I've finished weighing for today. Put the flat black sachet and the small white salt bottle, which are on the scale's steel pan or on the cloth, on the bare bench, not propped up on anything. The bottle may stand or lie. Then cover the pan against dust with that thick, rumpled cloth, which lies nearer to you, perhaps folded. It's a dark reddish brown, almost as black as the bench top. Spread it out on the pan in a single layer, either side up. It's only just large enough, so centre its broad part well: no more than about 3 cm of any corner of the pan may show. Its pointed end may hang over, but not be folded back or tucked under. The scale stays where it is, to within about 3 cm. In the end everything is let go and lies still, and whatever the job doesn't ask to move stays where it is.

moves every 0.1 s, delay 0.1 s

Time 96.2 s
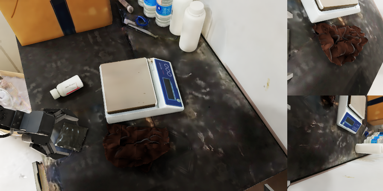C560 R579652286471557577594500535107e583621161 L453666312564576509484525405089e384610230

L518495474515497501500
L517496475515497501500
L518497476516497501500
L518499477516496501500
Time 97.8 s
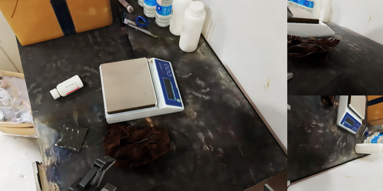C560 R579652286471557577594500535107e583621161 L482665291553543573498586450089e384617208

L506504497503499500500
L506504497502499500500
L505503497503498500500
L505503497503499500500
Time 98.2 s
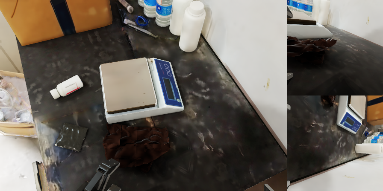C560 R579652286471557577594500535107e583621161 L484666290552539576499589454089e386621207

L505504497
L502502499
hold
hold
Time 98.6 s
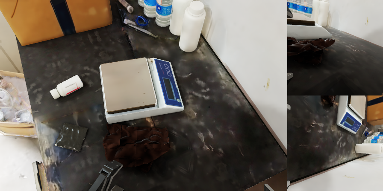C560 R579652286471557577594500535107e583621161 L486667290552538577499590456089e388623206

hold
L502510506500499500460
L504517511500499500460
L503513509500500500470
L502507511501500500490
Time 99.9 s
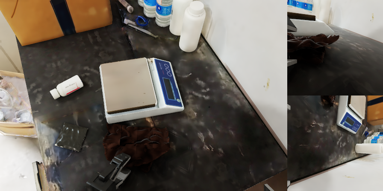C560 R579652286471557577594500535107e583621161 L488673298551538577499590456049e392628210

L501499508
L500498506
L500498504
L500499502
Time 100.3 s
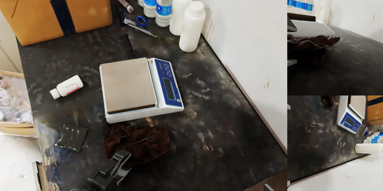C560 R579652286471557577594500535107e583621161 L488673300551538577500590456049e393629211

hold
hold
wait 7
L500500500500500500460
L500500500500500500460
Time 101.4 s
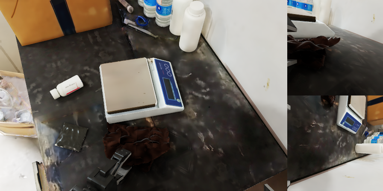C560 R579652286471557577594500535107e583621161 L488673301552537577500590457042e393629212

L500500500500500500465
L500500500500500500483
L499500500500500500487
L499500500500500500489
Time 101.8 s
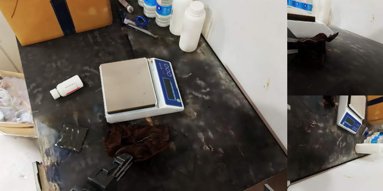C560 R579652286471557577594500535107e583621161 L489673301552537577500590456012e393629212

L500500500500500500489
L500500500500500500489
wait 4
L500488500
L500477501
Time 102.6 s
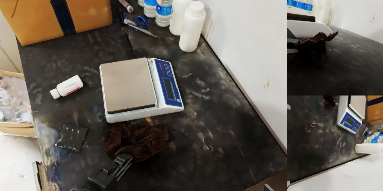C560 R579652286471557577594500535107e583621161 L489672301552538577500590456011e393629212

L500463502500500500490
L500455501499500500491
L501450501499501499491
L501450502499501499491
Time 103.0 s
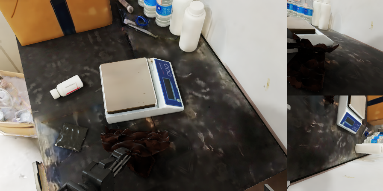C560 R579652286471557577594500535107e583621161 L488658301551540576499589454010e390626213

L500450504499501499491
L501449505499501499491
L500449507499501499491
L500449509499501498491e504502516
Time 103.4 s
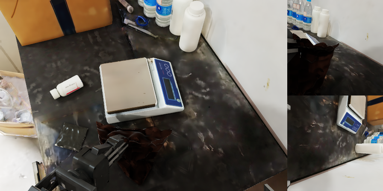C560 R579652286471557577594500535107e583621161 L487640303552543574498587450010e389623218

L499449512499501499491e508504519
L499450513499500499491
L499448515499500498491
L500448516499501498491
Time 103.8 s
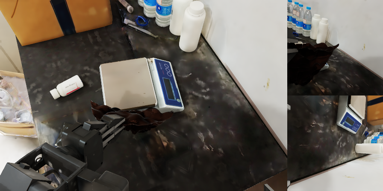C560 R579652286471557577594500535107e583621161 L487621307553547571499584446010e391623227

L499447518500501499491
L498449518499500499491
L498468511
L500486505
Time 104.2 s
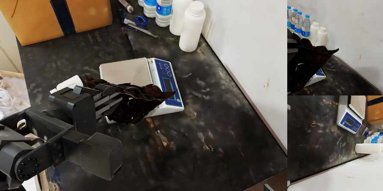C560 R579652286471557577594500535107e583621161 L486603313554548569499582443010e395619241

hold
hold
hold
hold
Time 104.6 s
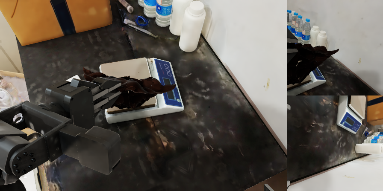C560 R579652286471557577594500535107e583621161 L486601314554547570500583444010e396619243

hold
hold
hold
hold
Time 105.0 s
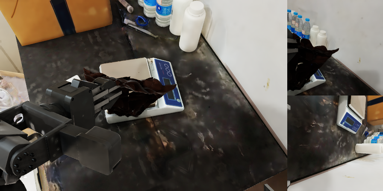C560 R579652286471557577594500535107e583621161 L486601314554547569500583444010e396619243

hold
hold
hold
hold
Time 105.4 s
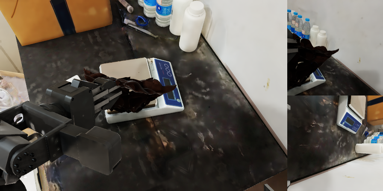C560 R579652286471557577594500535107e583621161 L486601314554547569500583444010e396619243

hold
hold
hold
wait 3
L499501515
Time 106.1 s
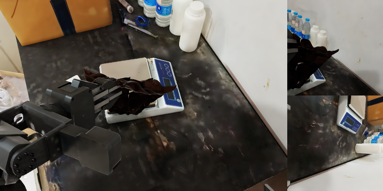C560 R579652286471557577594500535107e583621161 L486601314554547569499583444010e396619243

L498501529
L496499537
L497498523
L497498523
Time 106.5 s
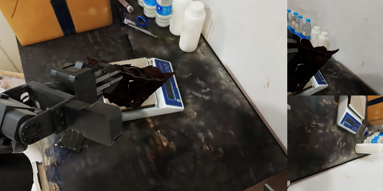C560 R579652286471557577594500535107e583621161 L486602324554548569499582443010e398619246

L498498530
L496498537
L497498522
L498499522
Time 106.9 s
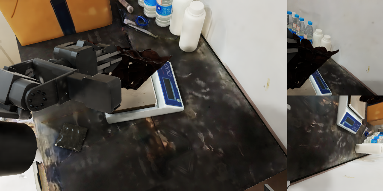C560 R579652286471557577594500535107e583621161 L485602335554548569499582443010e401618250

L499499530
L497499537
L498499522
L498500522
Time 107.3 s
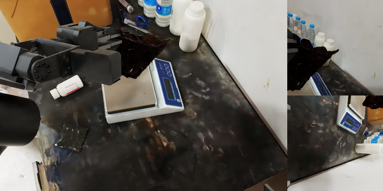C560 R579652286471557577594500535107e583621161 L484602347554548569500582443010e404616254

L499501530
L496501535
L497503534
L497505535
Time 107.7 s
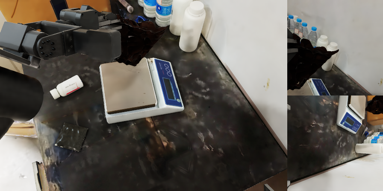C560 R579652286471557577594500535107e583621161 L484602359554548569499583444010e408614259

L498507533
L498510532
L498515531
L498516528
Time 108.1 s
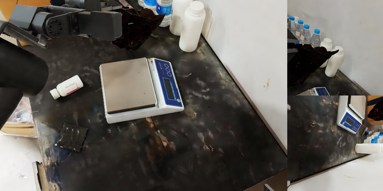C560 R579652286471557577594500535107e583621161 L483606372554547569499583444010e413611264

L498521521
L498527517
L498534503
L498535490
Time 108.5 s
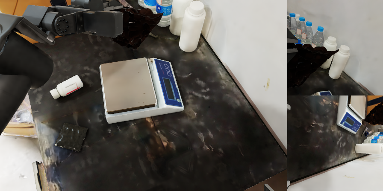C560 R579652286471557577594500535107e583621161 L483615380554547570500583444010e416611266

L500523489
L500517483501501501491
L499516474503500500491
L499517478e491518481
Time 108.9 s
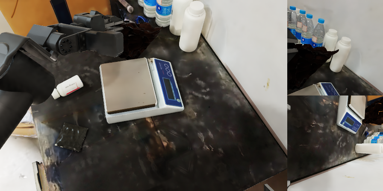C560 R579652286471557577594500535107e583621161 L482624375554546570499584445010e414616262

L500516477501501500491
L499515472502500500491
L498515476
L500516476502500500491
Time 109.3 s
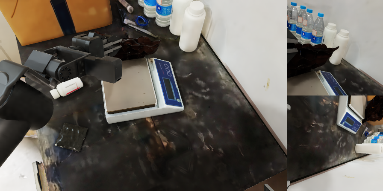C560 R579652286471557577594500535107e583621161 L482630365554545571500585447010e409622253

L499518473504500500491
L499518476
L499519477502500501491
L499521476504500500491
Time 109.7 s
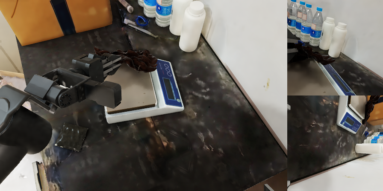C560 R579652286471557577594500535107e583621161 L481636356554542573500587450010e405626245

L500521479
L500523480502500501491
L500522479504500501491
L500523481
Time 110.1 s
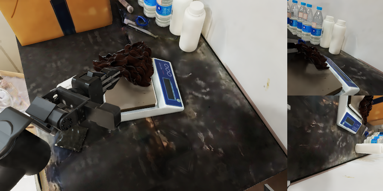C560 R579652286471557577594500535107e583621161 L480643349553538576500589455010e402628237

L500518484502501500491
L500515486503500500491
L501518485
L501511489501500500491
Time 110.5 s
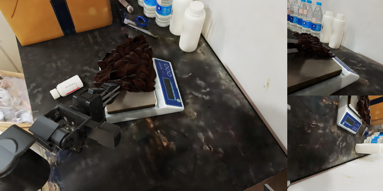C560 R579652286471557577594500535107e583621161 L480651343553537577500590457010e400630231

L500508491
L500508491
L501508492
L501506493
